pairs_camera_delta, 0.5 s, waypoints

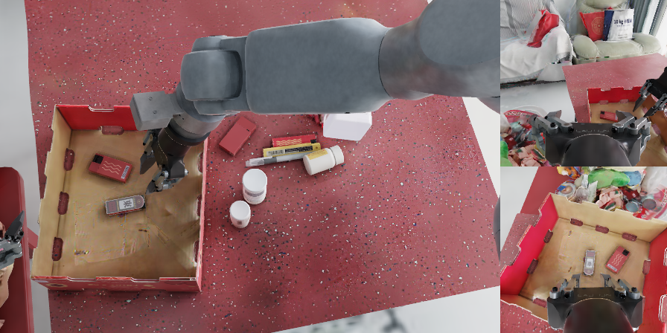R -167 24 1005, -44 46 77, -31 -88 35, 37. L -353 57 834, 8 -56 83, 100 8 -4, 101. Camera 1035, 0 -36 -93

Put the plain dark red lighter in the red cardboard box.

R: position x=+106 y=-93 z=-26 rotation rx=+4.1 ry=-1.0 rz=-22.0 grip=+11
